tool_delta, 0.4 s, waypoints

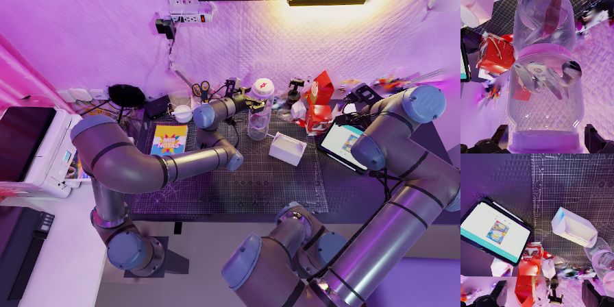R 389 654 467, 2 87 48, -100 1 3, 87. L 99 771 701, 70 33 63, -67 0 74, 87. Camera 1090, -2 88 48, 100 2 0

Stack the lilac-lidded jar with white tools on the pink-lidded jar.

L506500470500499500501
